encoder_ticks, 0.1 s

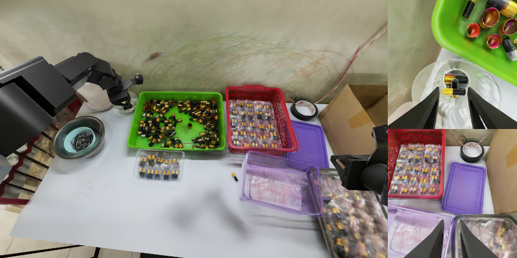R joints 28 20 -22 -129 -28 2 65, 371 -342 177, 66 -2 -75, -3 -100 0, 20. L joints 57 -26 -65 30 23 -52 -37, 673 308 36, 14 -5 -99, -90 -41 -11, 38. Torso joints 38. Base. Camera 217 23 593, 50 1 -86, 0 -100 0
2363,2272,1799,577,1725,2066,2783,20,2694,1754,1310,2389,2312,1453,1629,38,38,0,0,2048

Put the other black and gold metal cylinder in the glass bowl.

2363,2272,1799,577,1725,2066,2783,21,2694,1754,1310,2393,2312,1454,1627,38,38,0,0,2048
